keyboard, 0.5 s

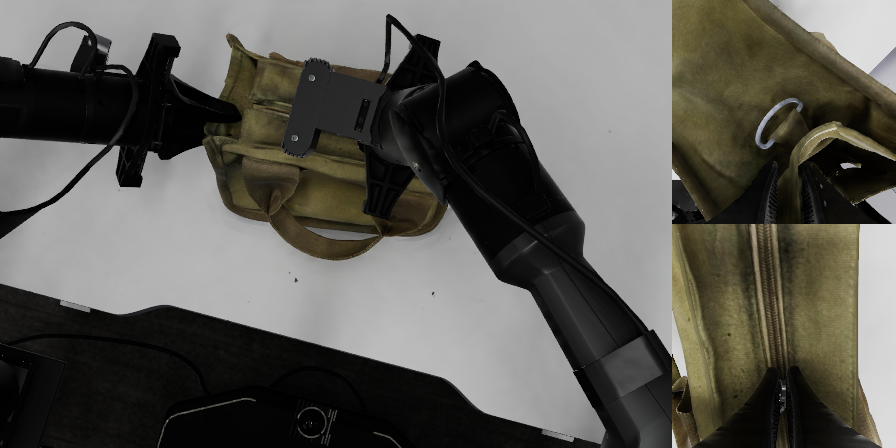R 38 662 219, -15 94 30, 28 -25 93, 3. L -104 684 233, 84 53 9, 36 -68 64, 12. Camera 863, 0 98 20, 100 0 0

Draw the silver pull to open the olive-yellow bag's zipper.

R> a13 r2 w2 l1 x3 L> x12
